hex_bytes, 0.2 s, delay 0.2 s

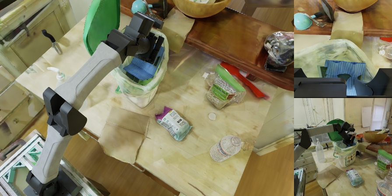R 6 654 521, 35 70 62, 87 1 -50, 61. Camera 829, 1 89 45, 100 -1 0

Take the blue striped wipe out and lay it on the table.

8057FF7FC8008008002C8
